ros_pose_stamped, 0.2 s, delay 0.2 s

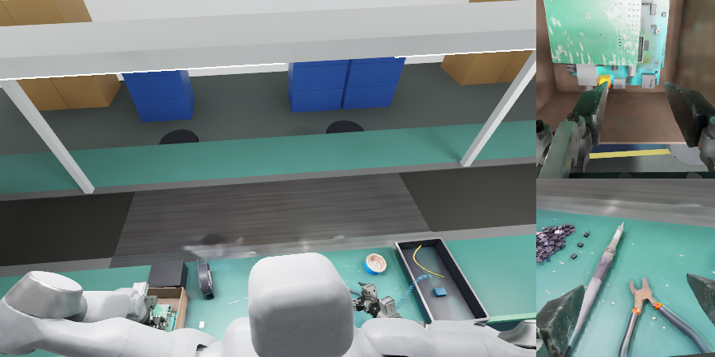R 292 -287 114, 77 28 -58, 34 -94 0, 87. L 204 460 113, 7 0 -100, -7 -100 0, 48. Camera -124 46 1228, 68 -3 -73, -7 -100 -2
right_pose: {position: {x: 0.2921, y: -0.2866, z: 0.1143}, orientation: {x: -0.875, y: -0.154, z: -0.453, w: 0.079}}
right_gripper: {position: 0.0869}
left_pose: {position: {x: 0.2039, y: 0.4599, z: 0.1126}, orientation: {x: -0.999, y: 0.034, z: -0.033, w: 0.000}}
left_gripper: {position: 0.0481}

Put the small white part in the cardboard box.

right_pose: {position: {x: 0.2923, y: -0.2866, z: 0.1144}, orientation: {x: -0.875, y: -0.153, z: -0.453, w: 0.078}}
right_gripper: {position: 0.0882}
left_pose: {position: {x: 0.2188, y: 0.3858, z: 0.1701}, orientation: {x: -0.998, y: 0.037, z: -0.044, w: 0.004}}
left_gripper: {position: 0.0419}
